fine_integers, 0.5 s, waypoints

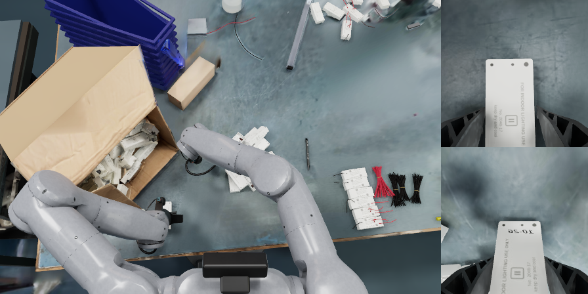R 484 32 42, 23 -25 -94, 74 67 0, 37. L 246 213 22, 32 0 -95, 0 -100 0, 42. Camera 50 34 1220, 36 -1 -93, 0 -100 1
48431,3194,4217,11351,25758,-2003,3746,24649,21281,2162,-30994,-26,-5072,4201

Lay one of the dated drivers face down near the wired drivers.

47467,1493,9755,11333,25744,-2000,2228,24644,21293,2147,-31000,-18,-5052,4064
